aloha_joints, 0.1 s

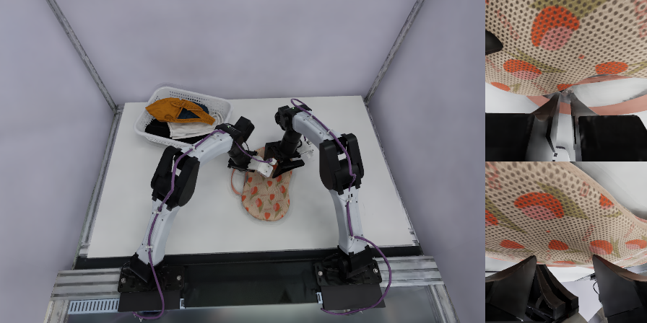R joints 18 133 110 -74 -15 89, 373 -97 49, -20 21 -96, -93 -33 12, 75. L joints -35 133 106 -51 18 82, 393 10 17, -1 -36 -93, -88 45 -16, 11. Camera -163 19 953, 53 -1 -85, -3 -100 -1
[-0.615, 2.323, 1.844, -0.883, 0.313, 1.438, 0.13, 0.315, 2.325, 1.920, -1.293, -0.267, 1.552, 0.87]

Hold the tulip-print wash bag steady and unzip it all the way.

[-0.628, 2.293, 1.749, -0.940, 0.303, 1.359, 0.00, 0.320, 2.368, 1.887, -1.277, -0.206, 1.562, 0.87]
